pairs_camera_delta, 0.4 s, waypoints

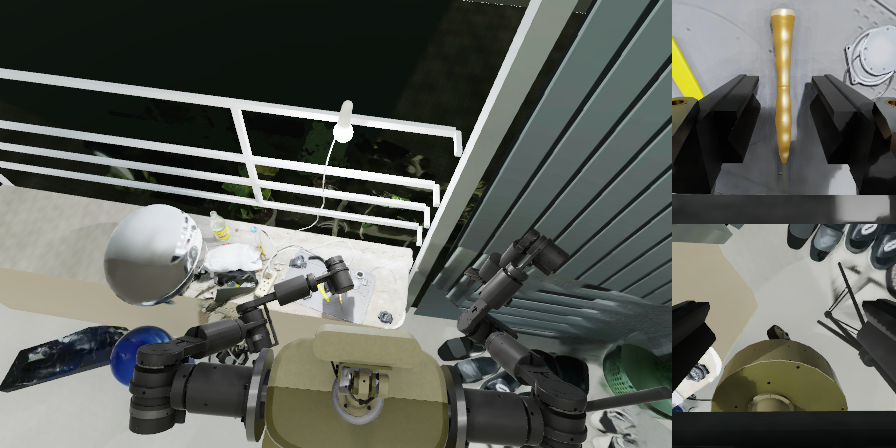R 474 233 1208, -4 58 82, 69 60 -39, 78. L 13 253 1414, 5 41 91, 99 -16 1, 32. Camera 1356, 2 -54 -84

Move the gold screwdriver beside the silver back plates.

R: position x=-2 y=+0 z=+0 | L: position x=+0 y=+2 z=+3 rotation rx=+0.5 ry=+0.3 rz=+0.1 grip=+1
